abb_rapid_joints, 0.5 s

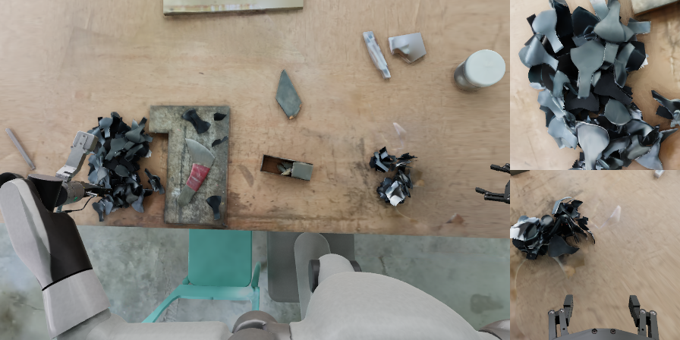R joints -50 57 51 -103 27 17 74, 299 -402 134, 39 58 -71, 82 -57 -3, 69. L joints -94 91 103 -61 -11 44 -67, 281 743 131, 5 22 -97, -27 -93 -23, 4. Camera 301 192 855, 4 8 -100, -1 -100 -8
T_ROB_R: MoveAbsJ [-49.5,57.2,50.8,-103.3,26.5,17.5,74.0], vmax, fine, tool0;
T_ROB_R: g_MoveTo 69.4;
T_ROB_L: MoveAbsJ [-94.4,90.9,102.7,-60.6,-11.0,43.9,-67.2], vmax, fine, tool0;
T_ROB_L: g_MoveTo 4.0;

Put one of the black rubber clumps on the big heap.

T_ROB_L: MoveAbsJ [-91.9,91.6,105.5,-59.8,-12.5,28.6,-64.6], vmax, fine, tool0;
T_ROB_L: g_MoveTo 0.0;
